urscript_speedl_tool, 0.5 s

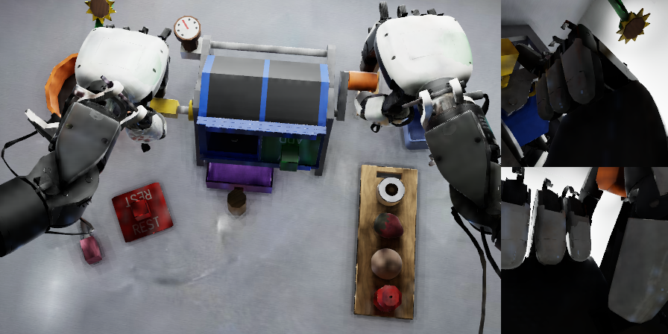R 137 765 321, -74 65 19, -9 18 -98, 18, tips 44 96 67, 45 51 72, 27 74 5, 40 74 -9, 51 73 -27. L -115 806 306, 66 75 -1, 8 -6 99, 17, tips 36 -94 68, 35 -50 69, 12 -75 5, 24 -76 -10, 38 -78 -26. Camera 890, 0 96 27, 100 0 0

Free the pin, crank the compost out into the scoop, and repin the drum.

speedl(in_tool([-0.020, 0.023, -0.018, 0.00, 0.00, 0.00]), a=5) # right
rq_move(255) # right
set_thumb([0.000, 0.000, 0.000]) # right
set_index([0.000, 0.000, 0.000]) # right
set_middle([0.000, 0.000, 0.000]) # right
set_ring([0.000, 0.000, 0.000]) # right
set_little([0.000, 0.000, 0.000]) # right
speedl(in_tool([0.000, 0.000, 0.000, 0.00, 0.00, 0.00]), a=5) # left
rq_move(255) # left
set_thumb([0.000, 0.000, 0.000]) # left
set_index([0.000, 0.000, 0.000]) # left
set_middle([0.000, 0.000, 0.000]) # left
set_ring([0.000, 0.000, 0.000]) # left
set_little([0.000, 0.000, 0.000]) # left
